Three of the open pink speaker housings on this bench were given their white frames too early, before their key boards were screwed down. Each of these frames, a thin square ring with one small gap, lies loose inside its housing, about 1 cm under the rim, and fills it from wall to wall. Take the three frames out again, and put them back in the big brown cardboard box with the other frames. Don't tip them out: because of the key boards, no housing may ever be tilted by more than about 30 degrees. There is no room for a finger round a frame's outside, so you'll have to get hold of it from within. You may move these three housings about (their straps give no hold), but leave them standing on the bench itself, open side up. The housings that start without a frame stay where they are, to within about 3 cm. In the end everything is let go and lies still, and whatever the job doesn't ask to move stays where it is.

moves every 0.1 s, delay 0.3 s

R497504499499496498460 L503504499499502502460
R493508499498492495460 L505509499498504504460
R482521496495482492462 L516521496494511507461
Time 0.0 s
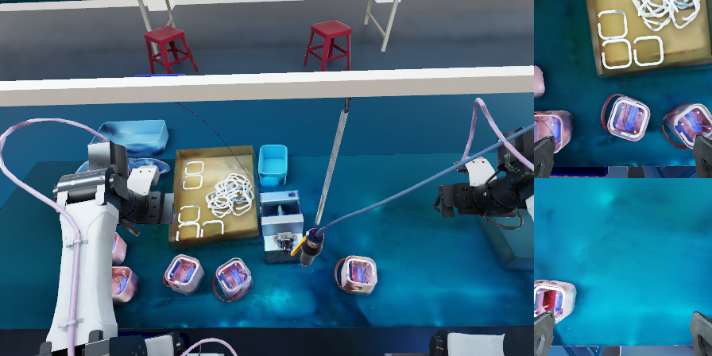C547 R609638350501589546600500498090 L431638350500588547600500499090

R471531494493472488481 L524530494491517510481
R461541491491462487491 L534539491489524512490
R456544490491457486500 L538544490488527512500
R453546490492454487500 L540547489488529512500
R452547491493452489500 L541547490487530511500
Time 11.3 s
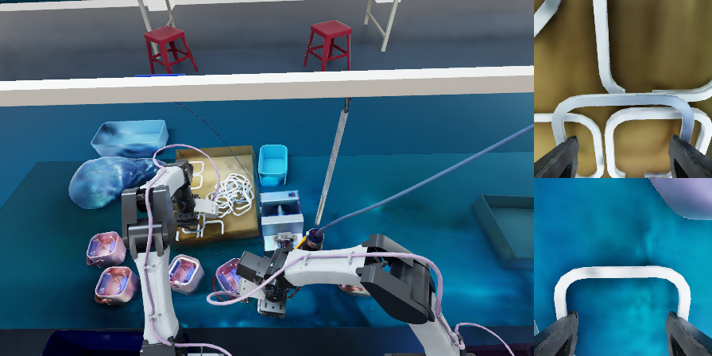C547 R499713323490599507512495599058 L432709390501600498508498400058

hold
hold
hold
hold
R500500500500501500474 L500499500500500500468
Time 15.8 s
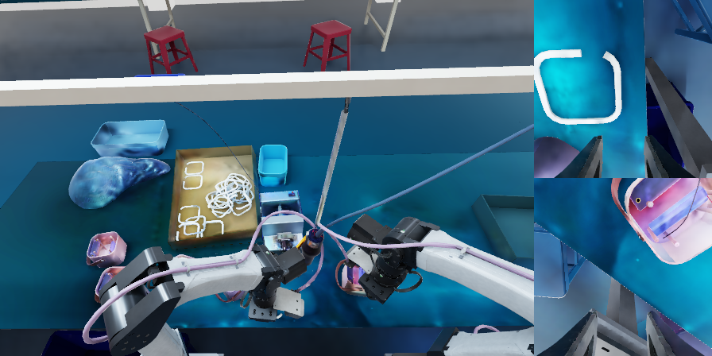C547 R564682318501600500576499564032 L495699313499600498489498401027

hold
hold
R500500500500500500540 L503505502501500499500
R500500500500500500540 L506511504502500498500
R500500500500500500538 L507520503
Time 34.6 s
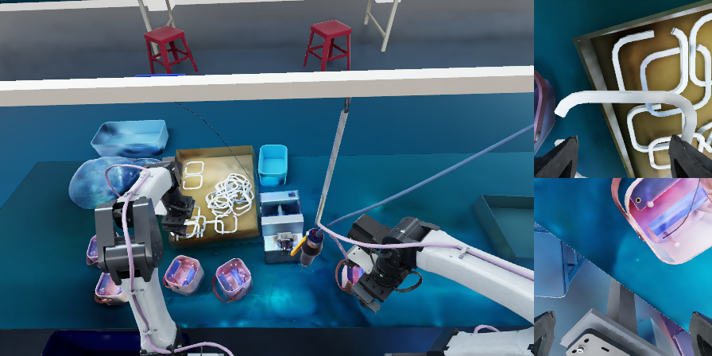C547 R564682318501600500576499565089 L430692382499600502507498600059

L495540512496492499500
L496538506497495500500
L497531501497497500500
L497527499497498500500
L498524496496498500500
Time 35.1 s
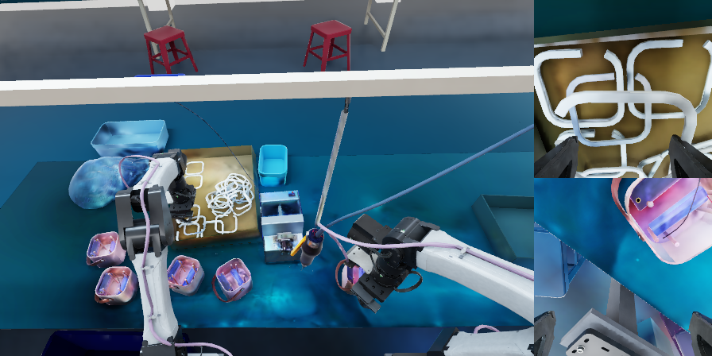C547 R564682318501600500576499565089 L429701394500600501495499600059

L498522495496498500500
L498520494496498500500
L498520494496499500500
L498520493496499500500
L498520493496499500500
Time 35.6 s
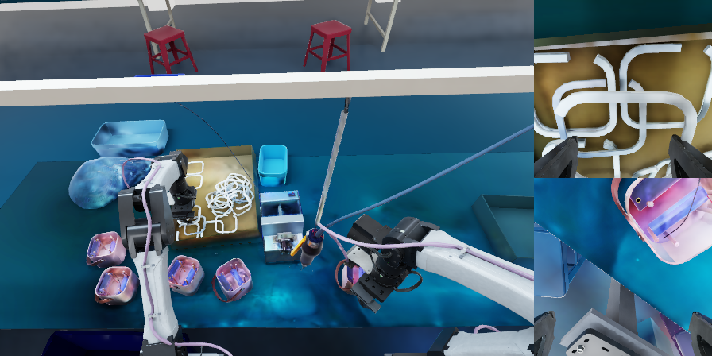C547 R564682318501600500576499565089 L428703395499600502494498600059

L498518494496499500500
L498511497
L498504499
hold
L499498500
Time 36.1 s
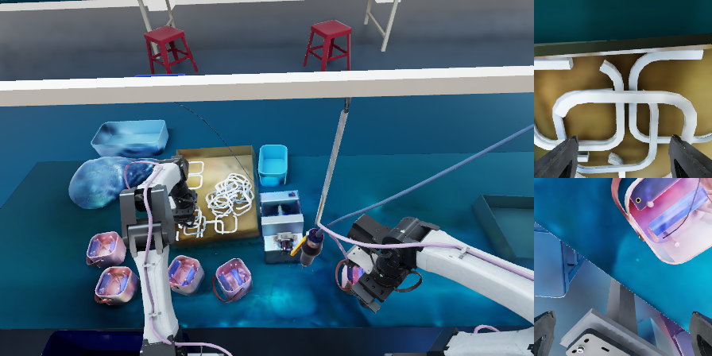C547 R564682318501600500576499565089 L428708393500600498493502600059

L499497500
L499497500
L499497500
L499497500
L500497500
L500497500
L500497500
L500497500
L500497500500500500473
L500497500500500500473
L500497500500500500485
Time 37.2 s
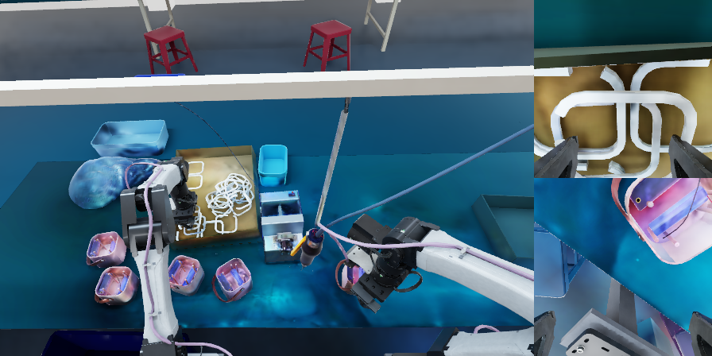C547 R564682318501600500576499565089 L428709393499600498493502600059

L500497500
L500498501
L500497501
L500498501
L500498501
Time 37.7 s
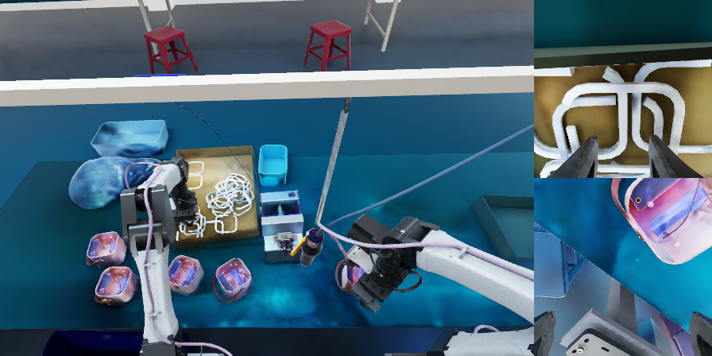C547 R564682318501600500576499565089 L428709393499600497493503600033

L501492499500500500500
L501486497499500500500
L501470494
L501455492
L503446481502500500500
L505444470
L505455465
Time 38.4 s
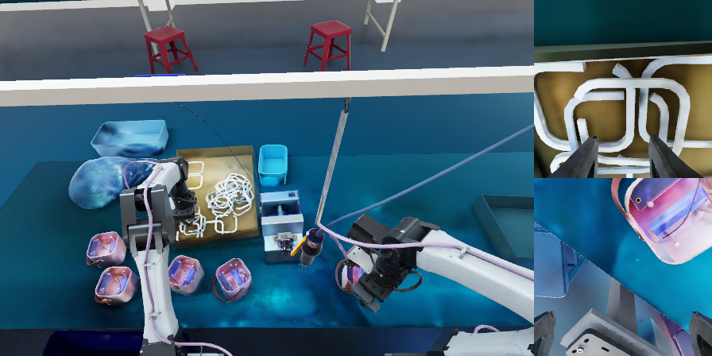C547 R564682318501600500576499565089 L428704391500600495493505600033

L505470464
L504487473498500499500
L503497479497500499500
L502501488
L502501494
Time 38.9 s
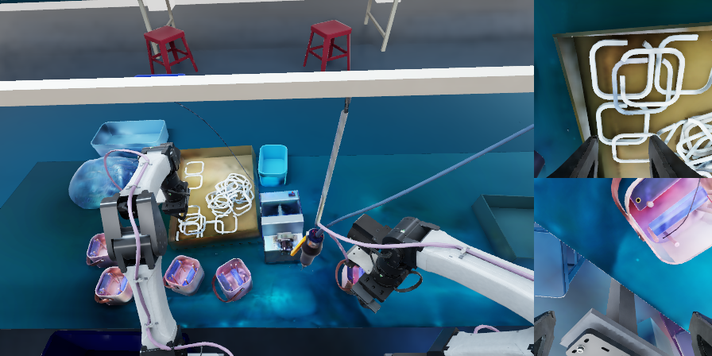C547 R564682318501600500576499565089 L429685382499600500493500600033

L501501496
L501501496
L501501496
L501501496
L501501497
L501500498
hold
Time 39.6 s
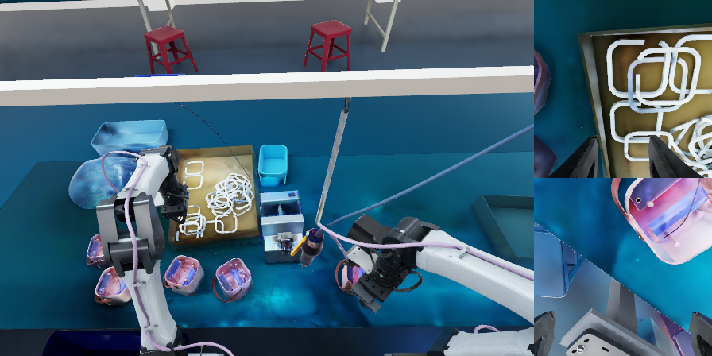C547 R564682318501600500576499565089 L429685379499600498492502600033

hold
hold
hold
hold
L501501501500500500540
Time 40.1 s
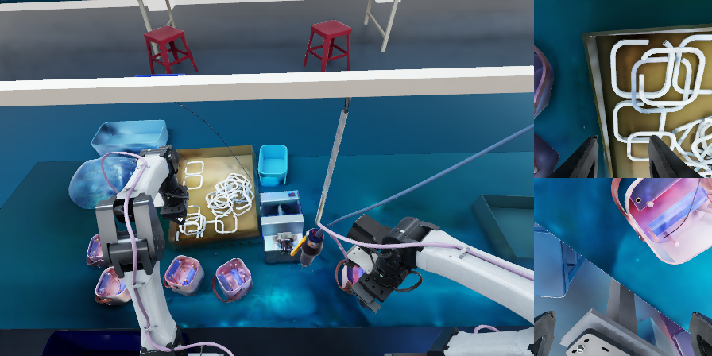C547 R564682318501600500576499565089 L429685379499600498492502600033

L501501501500500500540
L501501501500500500539
L501501501500500500519
L501500501500500500510
hold
hold
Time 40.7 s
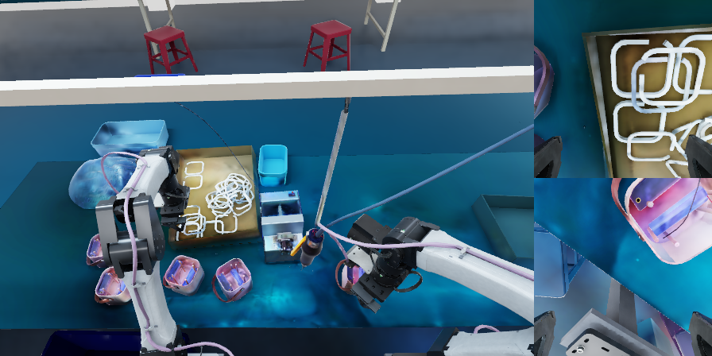C547 R564682318501600500576499565089 L429685379499600498492502600089

hold
hold
hold
hold
hold
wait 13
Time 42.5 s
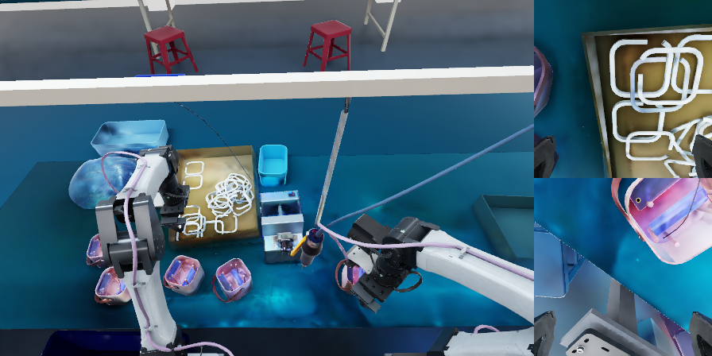C547 R564682318501600500576499565089 L429684379499600498492502600089

hold
hold
hold
hold
hold
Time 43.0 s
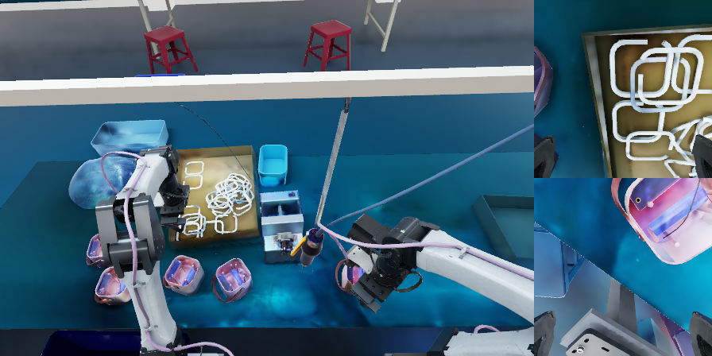C547 R564682318501600500576499565089 L429684379499600498492502600089

done
